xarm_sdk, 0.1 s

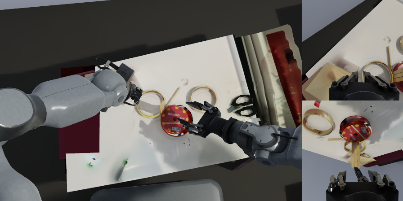R 437 -97 164, 53 62 -57, -76 65 0, 57. L 551 35 88, 32 -27 -91, -64 -77 0, 16. Camera 118 33 1376, 29 -3 -96, -10 -99 0
right.set_servo_cartesian([437.4, -96.7, 163.7, -179.6, 55.0, -130.3])
right.set_gripper_position(546)
left.set_servo_cartesian([551.0, 35.4, 87.8, 180.0, -24.8, -40.1])
left.set_gripper_position(149)

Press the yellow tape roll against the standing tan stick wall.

finish()
